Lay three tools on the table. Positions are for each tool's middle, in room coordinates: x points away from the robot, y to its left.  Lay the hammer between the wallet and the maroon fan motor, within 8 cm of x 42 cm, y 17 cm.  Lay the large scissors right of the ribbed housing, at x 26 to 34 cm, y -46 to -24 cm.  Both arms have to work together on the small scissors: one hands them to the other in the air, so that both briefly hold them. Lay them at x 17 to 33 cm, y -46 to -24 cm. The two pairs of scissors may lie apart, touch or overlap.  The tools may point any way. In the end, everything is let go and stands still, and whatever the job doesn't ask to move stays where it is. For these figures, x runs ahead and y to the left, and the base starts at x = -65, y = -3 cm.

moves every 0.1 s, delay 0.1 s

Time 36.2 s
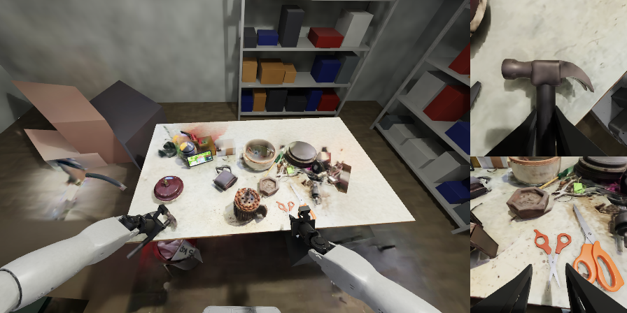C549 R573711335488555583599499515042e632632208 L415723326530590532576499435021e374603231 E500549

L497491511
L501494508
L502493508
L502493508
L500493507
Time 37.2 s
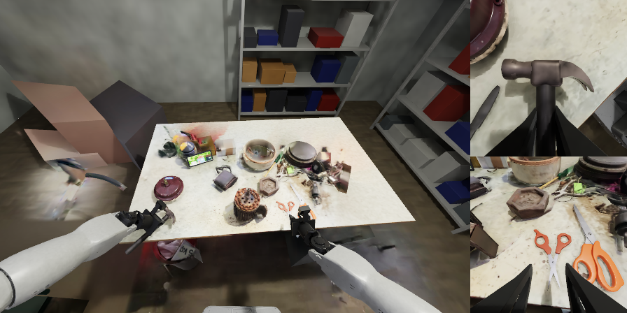C549 R573711335488555583599499515042e632632208 L414720329529589535576501436021e373601232 E500549

L508498504500498500490
L516496508500496500490
L528493514501494499490
L537492518501494498490
L540493517500494498490
L538495518499493499490
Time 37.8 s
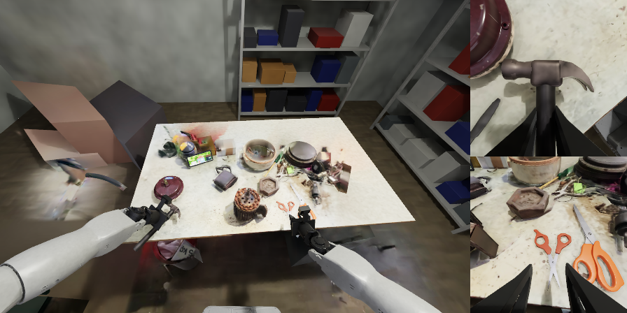C549 R573711335488555583599499515042e632632208 L422717335525589538582501443021e375604233 E500549

L536496522500492500490
L536495524501492499490
L525496515501496499490
L522499517500496499490
L519501523499493501490
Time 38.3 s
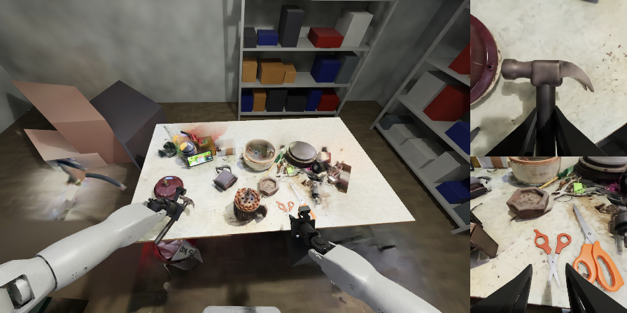C549 R573711335488555583599499515042e632632208 L436715344521589541589500454021e383612239 E500549

L524500531500491500490e529525514
L531496536501492498490e532525517
L529500535501492498490
L522505531499492500490
L516506534500491500490
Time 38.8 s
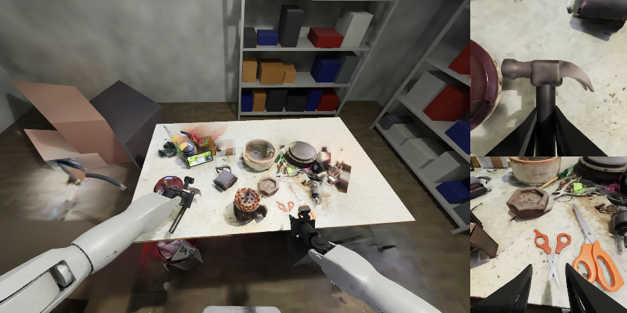C549 R573711335488555583599499515042e632632208 L444716359514589543595501468021e396621246 E500549

L511503540501491500490
L509503542501492500490
L508506541501493499490
L506508540501493500490
L507508537501493500490
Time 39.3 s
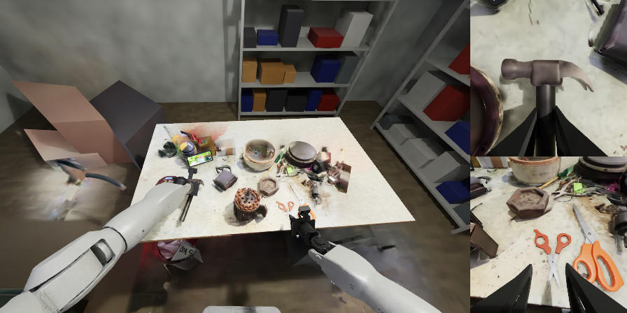C549 R573711335488555583599499515042e632632208 L445720376506589545599502484021e411626258 E500549

L508504525501496500490
L509504521501498499490
L506508518500498499490
L500509517500497502490
L502506515
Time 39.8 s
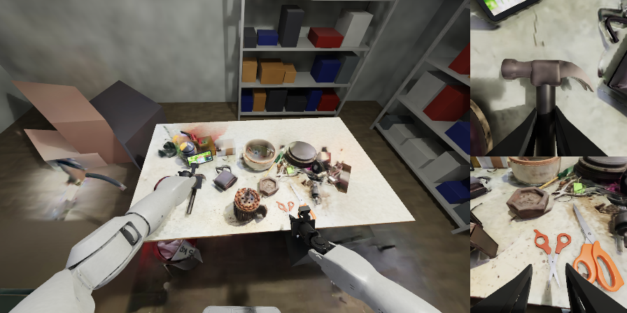C549 R573711335488555583599499515042e632632208 L446725387503589545600500492021e425626268 E500549

L506502511501500500490
L508503507
L507505504
L504507502
L504507501
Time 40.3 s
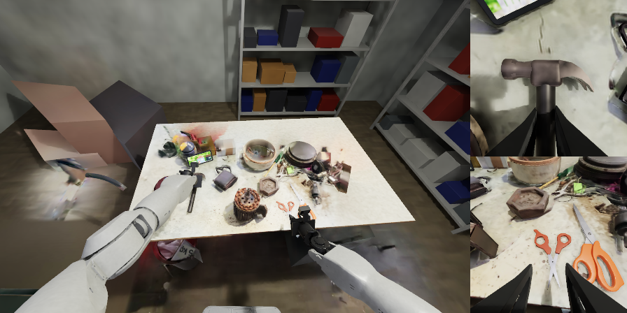C549 R573711335488555583599499515042e632632208 L445728390502589546600501494021e431625272 E500549

L504504503
L505503503
L505505501
L505505499
L505504497
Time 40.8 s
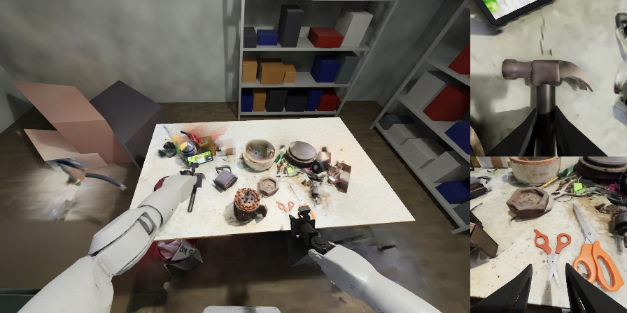C549 R573711335488555583599499515042e632632208 L445729392502588547600501494021e434625274 E500549

L505504497
L505504497
L504504496
L504504496
L504504497
L503503497
L503503497
L502503497
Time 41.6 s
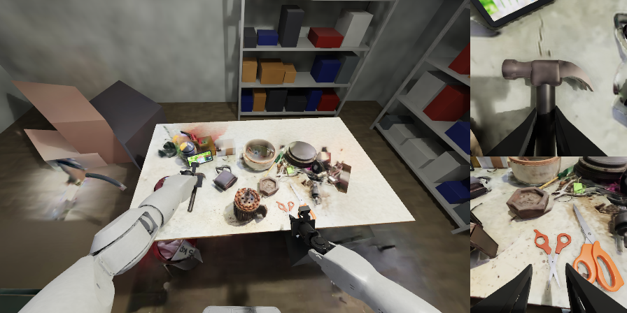C549 R573711335488555583599499515042e632632208 L446729392501588547600502493021e434625274 E500549

L502502498
L502501499
L502501499
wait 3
L501500500500499500525
L501500500500499500525
L499500500500500500522
L495501500500500501505
L492500500
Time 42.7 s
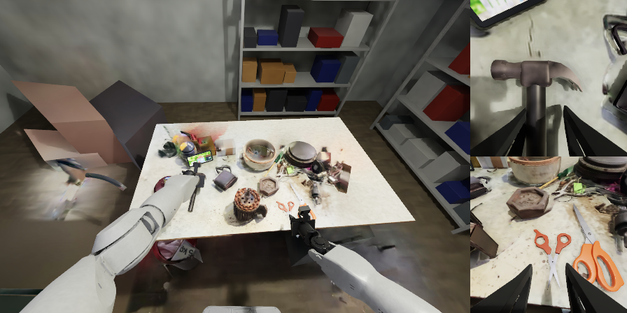C549 R573711335488555583599499515042e632632208 L449729392504588547600500493044e435625274 E500549

L494500500
L496500500
L497490496
L499480492
L498470484
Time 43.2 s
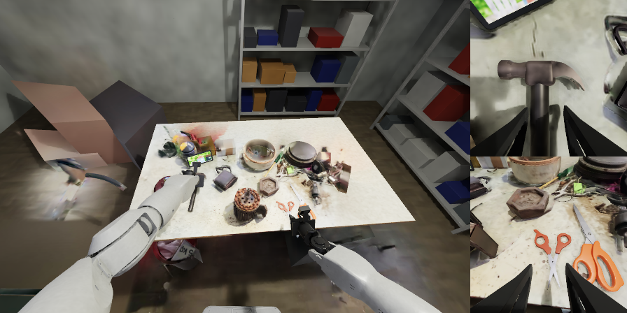C549 R573711335488555583599499515042e632632208 L449726391502588547600501493044e431625272 E500549

L495465478
L495465473
L497467472
L498483482
L499496492
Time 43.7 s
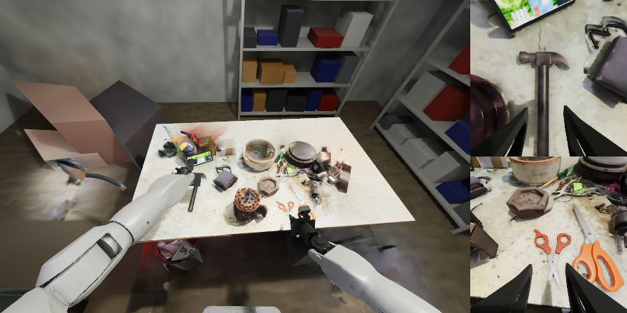C549 R573711335488555583599499515042e632632208 L447709382502588547600501494044e414626260 E500549

L500502497
L502500499
L502501499
hold
hold
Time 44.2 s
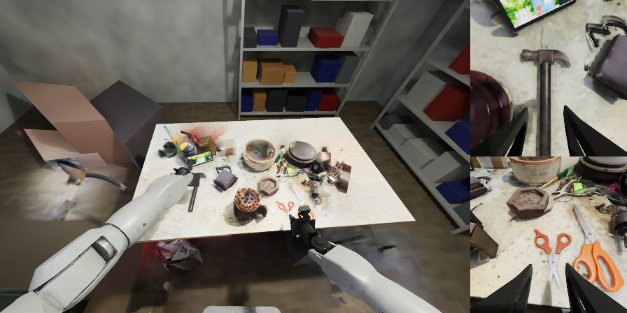C549 R573711335488555583599499515042e632632208 L446709381502588547600501494044e412626258 E500549

hold
hold
hold
hold
hold
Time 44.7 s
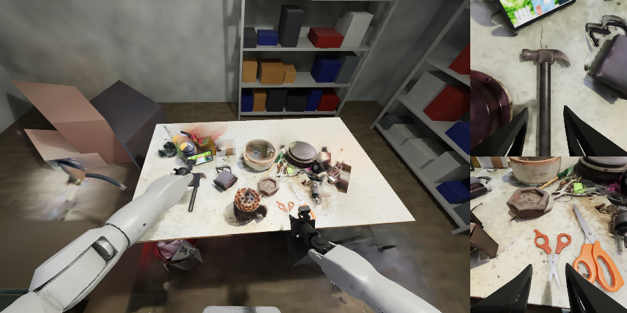C549 R573711335488555583599499515042e632632208 L446709381502588547600501494044e412626258 E500549

hold
hold
hold
hold
hold
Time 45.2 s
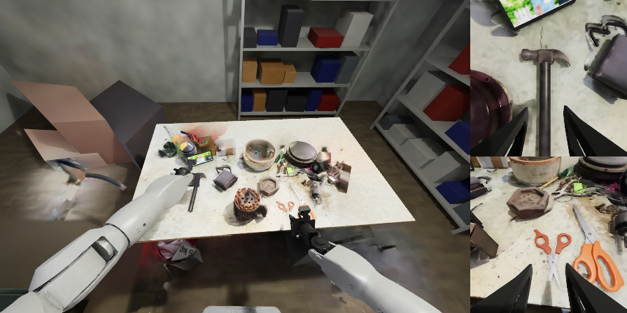C549 R573711335488555583599499515042e632632208 L446709381502588547600501494044e412626258 E500549

done
